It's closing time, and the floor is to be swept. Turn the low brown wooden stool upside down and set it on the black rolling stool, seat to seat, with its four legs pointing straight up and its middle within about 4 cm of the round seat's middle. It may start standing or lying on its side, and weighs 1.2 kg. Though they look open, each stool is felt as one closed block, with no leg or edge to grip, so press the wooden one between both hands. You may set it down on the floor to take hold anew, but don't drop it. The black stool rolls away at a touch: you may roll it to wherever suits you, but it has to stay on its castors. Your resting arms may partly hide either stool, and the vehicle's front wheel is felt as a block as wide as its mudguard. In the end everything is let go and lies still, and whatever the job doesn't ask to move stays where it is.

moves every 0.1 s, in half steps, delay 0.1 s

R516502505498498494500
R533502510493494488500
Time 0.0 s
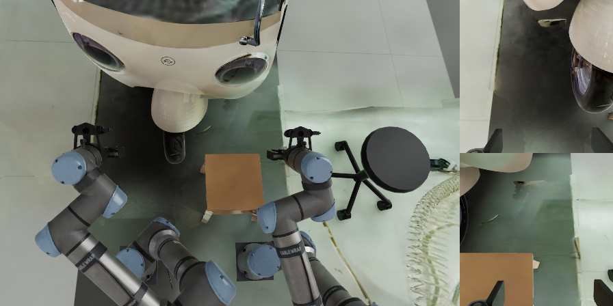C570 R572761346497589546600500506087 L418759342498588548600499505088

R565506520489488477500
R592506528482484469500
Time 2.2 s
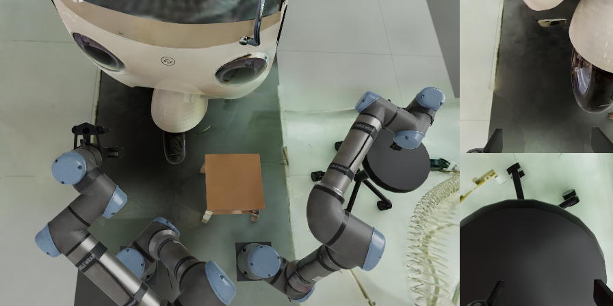C570 R692774369521598499524496597087 L418759342498588548600499505088

R727538516496420494500
R727538514498418492500
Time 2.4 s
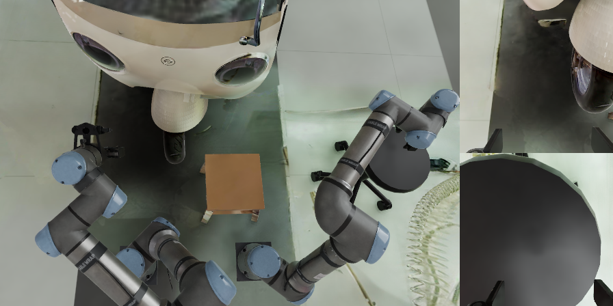C570 R705776370521598500508498600087 L418759342498588548600499505088

R709536511499424488500
R691534506499428486500
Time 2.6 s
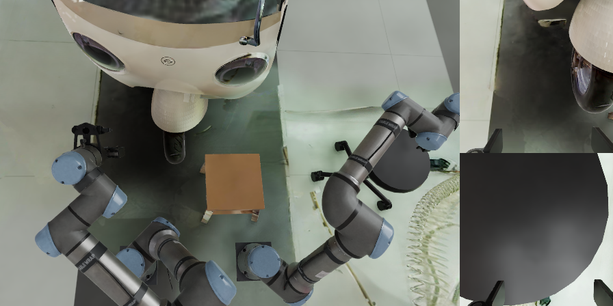C570 R719778371522597504491498600087 L418759342498588548600499505088

R655528505501442488500
R624522502501452488500
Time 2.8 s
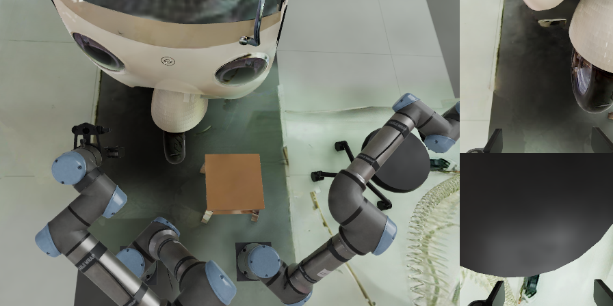C570 R731780372524597507476499597087 L418759342498588548600499505088

R584516501500468492500
R552510501500480494500
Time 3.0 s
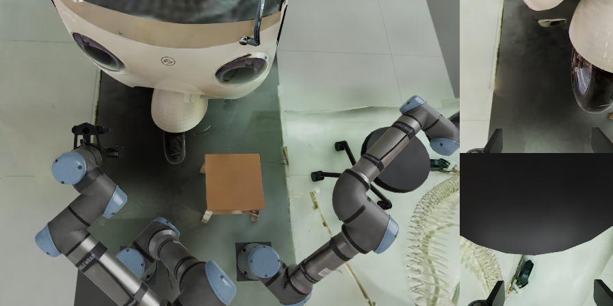C570 R739781372526596510466499594087 L418759342498588548600499505088

R530508500500488496500
R514504499
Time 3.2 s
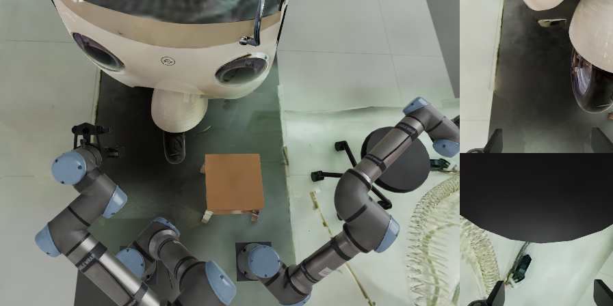C570 R742782372527596511461500592087 L418759342498588548600499505088

R508504500
R504502500
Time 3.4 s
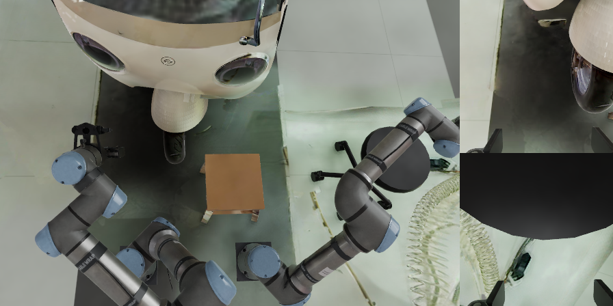C570 R743782372527596512459500591087 L418759342498588548600499505088

R502504500
hold
